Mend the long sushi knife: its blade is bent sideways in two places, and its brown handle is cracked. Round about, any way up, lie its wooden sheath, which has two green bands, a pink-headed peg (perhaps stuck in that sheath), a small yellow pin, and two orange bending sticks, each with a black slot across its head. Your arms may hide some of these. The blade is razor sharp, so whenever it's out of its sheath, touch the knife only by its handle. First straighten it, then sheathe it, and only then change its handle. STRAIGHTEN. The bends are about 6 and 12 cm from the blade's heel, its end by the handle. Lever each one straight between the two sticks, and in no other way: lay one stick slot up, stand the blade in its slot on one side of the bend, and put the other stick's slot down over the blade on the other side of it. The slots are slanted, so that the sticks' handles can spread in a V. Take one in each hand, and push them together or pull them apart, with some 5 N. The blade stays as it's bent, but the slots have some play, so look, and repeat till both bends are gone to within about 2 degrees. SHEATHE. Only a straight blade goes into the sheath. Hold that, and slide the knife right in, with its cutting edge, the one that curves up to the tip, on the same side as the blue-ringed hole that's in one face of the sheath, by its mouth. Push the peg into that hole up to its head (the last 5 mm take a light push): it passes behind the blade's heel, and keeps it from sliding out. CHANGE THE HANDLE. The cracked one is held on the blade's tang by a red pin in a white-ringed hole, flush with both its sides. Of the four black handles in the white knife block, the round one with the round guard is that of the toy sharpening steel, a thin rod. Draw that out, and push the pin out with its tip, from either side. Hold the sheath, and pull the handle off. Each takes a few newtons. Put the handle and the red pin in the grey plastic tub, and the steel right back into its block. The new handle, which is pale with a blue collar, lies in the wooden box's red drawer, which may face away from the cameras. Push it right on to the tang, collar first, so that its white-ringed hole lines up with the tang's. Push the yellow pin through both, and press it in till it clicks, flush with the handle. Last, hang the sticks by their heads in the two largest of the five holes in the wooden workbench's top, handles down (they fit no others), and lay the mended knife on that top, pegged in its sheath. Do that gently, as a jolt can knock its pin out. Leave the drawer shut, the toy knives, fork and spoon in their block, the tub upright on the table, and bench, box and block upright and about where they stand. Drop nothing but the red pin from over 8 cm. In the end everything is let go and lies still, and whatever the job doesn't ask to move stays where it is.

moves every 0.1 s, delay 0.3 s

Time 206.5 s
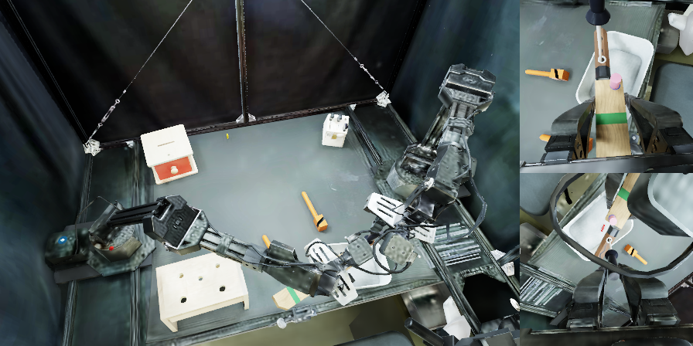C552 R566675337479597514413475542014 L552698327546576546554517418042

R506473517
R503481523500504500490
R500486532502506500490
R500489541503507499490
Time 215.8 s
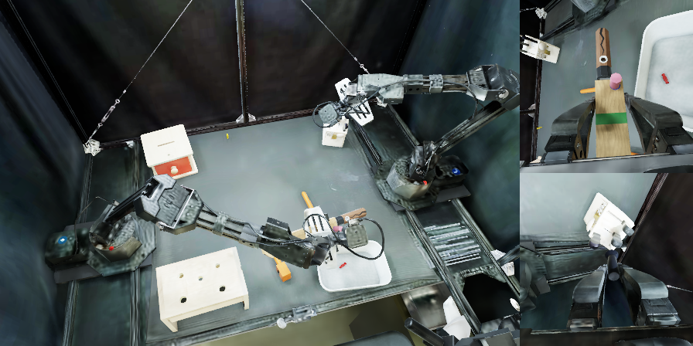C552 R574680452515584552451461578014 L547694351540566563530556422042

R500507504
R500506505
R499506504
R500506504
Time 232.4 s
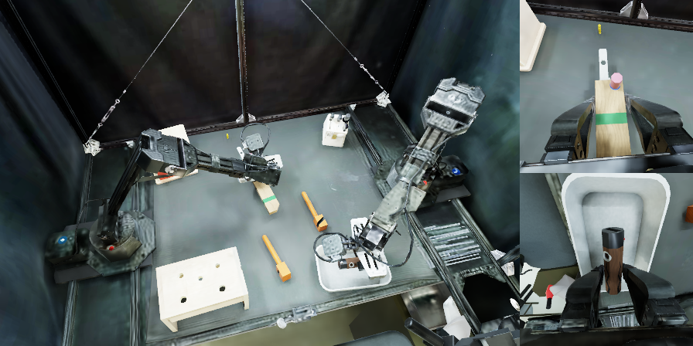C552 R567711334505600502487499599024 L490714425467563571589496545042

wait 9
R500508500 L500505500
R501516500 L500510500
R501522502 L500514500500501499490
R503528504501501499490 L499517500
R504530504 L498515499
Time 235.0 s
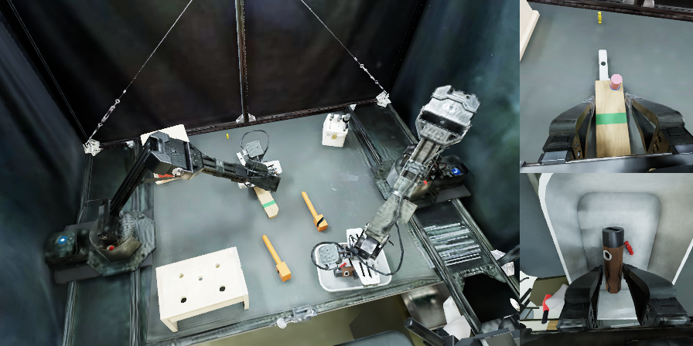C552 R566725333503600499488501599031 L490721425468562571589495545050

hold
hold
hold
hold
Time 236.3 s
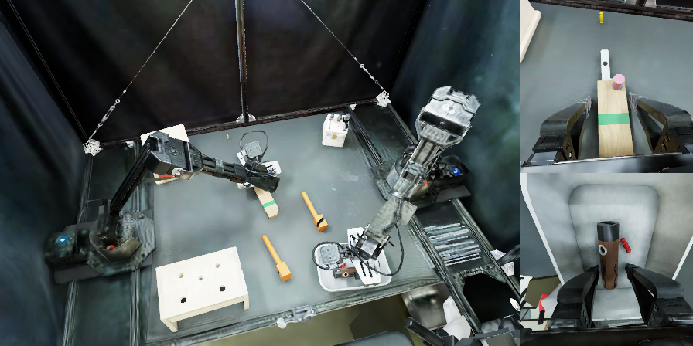C552 R568725334505600502488499599037 L489721425467562571589496545058

R466473529503513510500 L470471492496501499500
R468481529503512509500 L467478494496501500500
R468484529503512510500 L465482495496502499500
R468486530503512510500 L462484497495501499500
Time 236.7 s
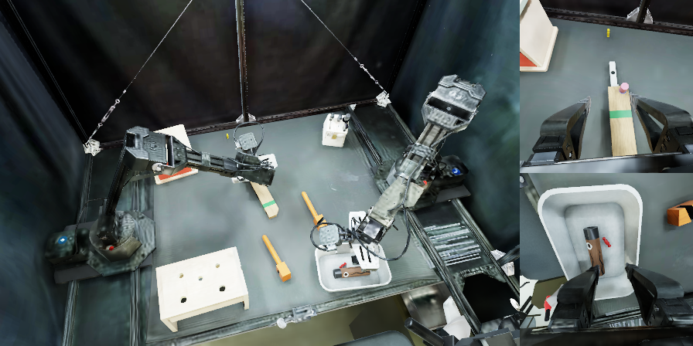C552 R563711341499600506497494600037 L485707420468564570589496545058

R469487530503512510500 L462486498495500499500
R469489532504512509500 L461489498495500500494
R470490533504512509500 L458494498495501500494
R471491532504512509500 L460496497495501500500
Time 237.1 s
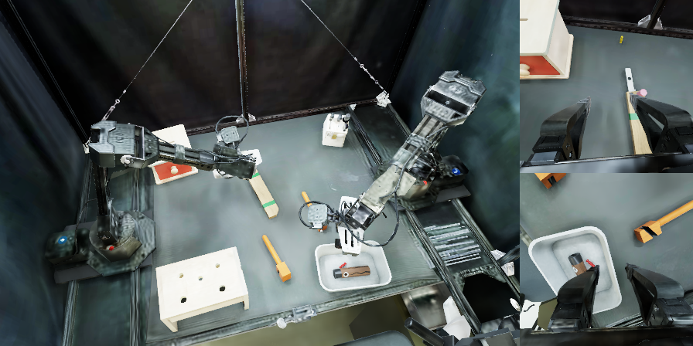C552 R554708349491599511510490599037 L475701418471567568590496542058

R471492532504512510500 L460499497495501500489
R470494533505512510500 L458503496495501500489
R471495532504511509500 L460506497495501500494
R471497533505512509514 L459509497495501500500
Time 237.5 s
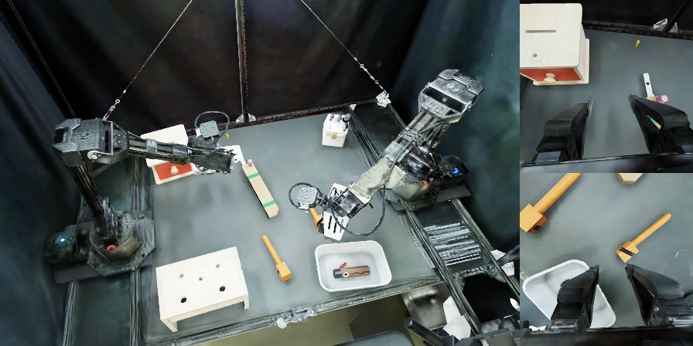C552 R545706360483597519526486596037 L461697417473571565591497542052

R469498533505512509514 L459513497495501501500
R470499532505512509508 L460514497495500501500
R469499532504512509508 L461518496495500501500
R468500533504512509507 L461521495495501501500
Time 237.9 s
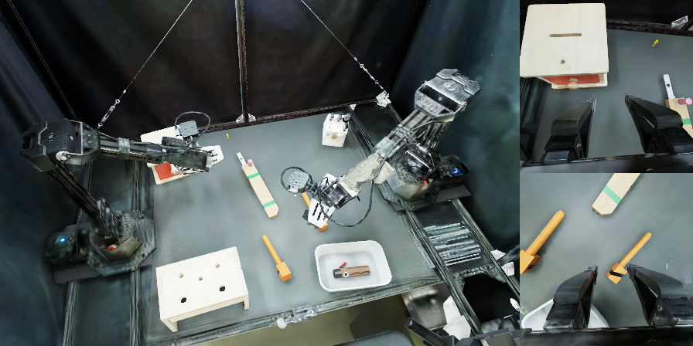C552 R535705372476593528542484589047 L445698416475574562592497540042

R468500532504511510500 L464522496495501501500
R468501532505511510500 L477515498496501501500
R468501532505512510500 L489509500
R469502531505511509500 L496506500
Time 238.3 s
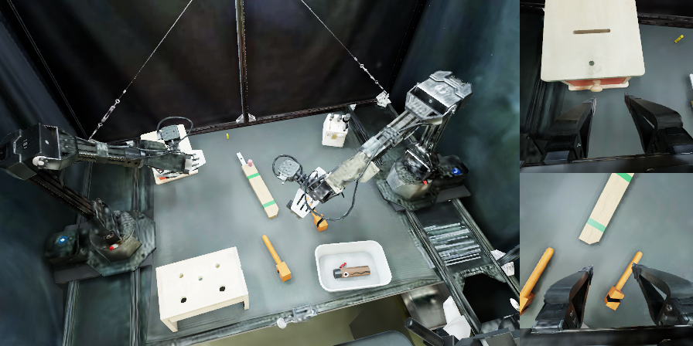C552 R526706383472589537556484581057 L432703414477577559592498539042

R468503533505511509500 L497505500
R468504534505512510500 L497505500
R468503533505512510500 L498505500
R469505533505512510500 L498504500
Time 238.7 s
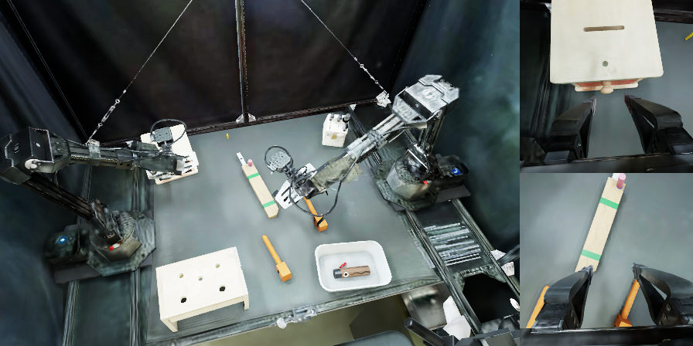C552 R518708392470584545567485573057 L429705414478579558592498538042

R470506534505511509500 L499503500
R471506532505511509500
R478501524503508507500
R482501520503506506500
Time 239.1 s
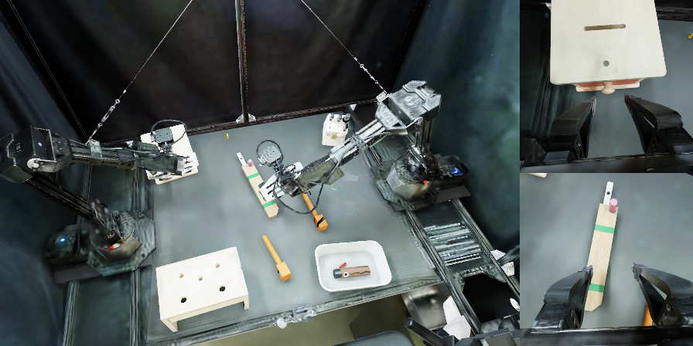C552 R507712403469577555579489560057 L428706414477579557592500538042

R483500518503505506500
R484501518502506505500
R485500516502505505500
R488498514502505504500
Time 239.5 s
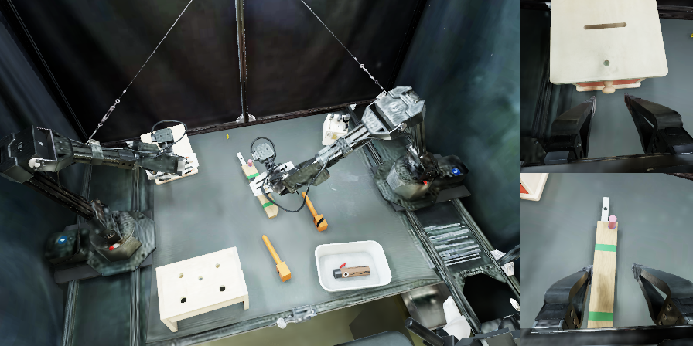C552 R501716410469573561585492552057 L428706414476579557592500538042

R489497512502504504500
R490497511502503504500
R491496511501503504500
R491496511501503503500
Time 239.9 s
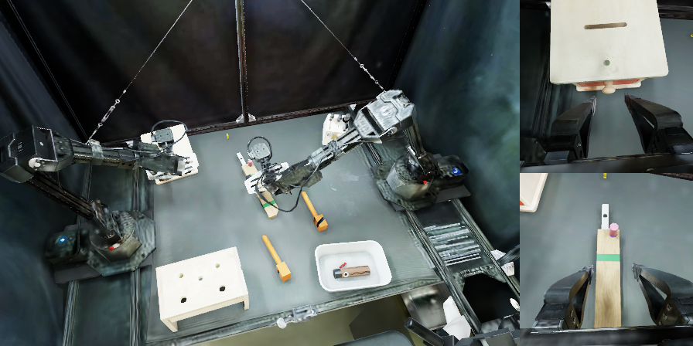C552 R498718414470570564588494548057 L428706414476579557592500538042

R491495510501503503500
R492495510501503503500
R493494507501502503500
R495493506501501503500
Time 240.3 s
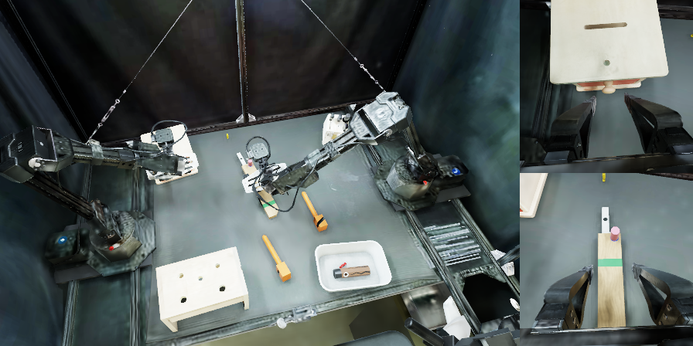C552 R496719416470569566589495545057 L428706414476579557592500538042

R495492505
R496493505
R496493505
R497494504
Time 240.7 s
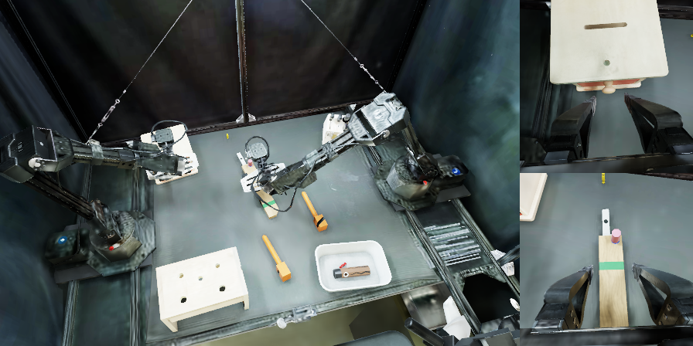C552 R495720417470568567590496544057 L428706414476579557592500538042

R498495502
R498495501
R499496501
R499496500
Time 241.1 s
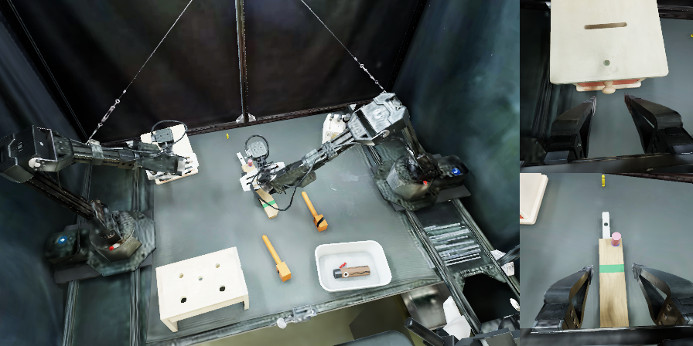C552 R495719418470568567590496544057 L428706414476579557592500538042

R499497500
R499497500
hold
hold
hold
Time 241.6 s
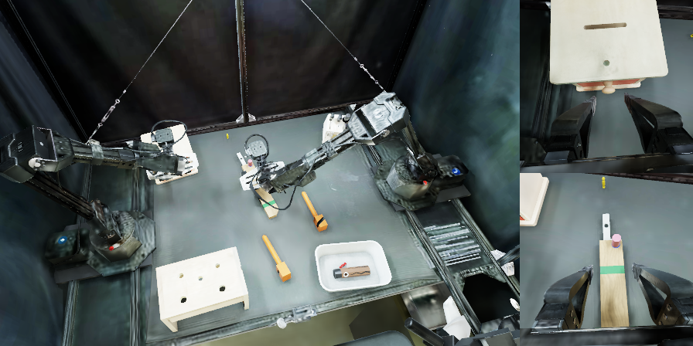C552 R494719418470568567590497544057 L428706414476579557592500538042

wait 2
R500508503 L498506504
R498516506 L495513509501499500500
R498523508 L493518512
R499529510500501498500 L490521512500498502500
R500523506 L492514507
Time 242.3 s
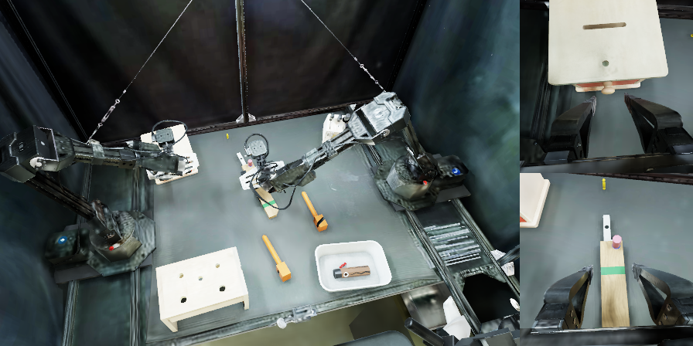C552 R494718418469567567590498544057 L428707415477579557592500538042

R501514503 L494508501
R501509500 L497503499
R502509499 L497502498
R501508499 L496502498
